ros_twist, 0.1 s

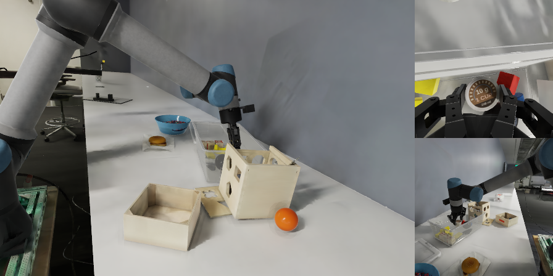R 684 32 57, 12 -32 -94, -43 -87 24, 47. Camera 208 -633 367, 45 84 -31, 89 -44 8

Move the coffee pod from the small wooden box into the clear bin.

twist: {linear: {x: -0.002, y: 0.001, z: 0.007}, angular: {x: -0.03, y: 0.00, z: 0.05}}
gripper: {position: 0.061}
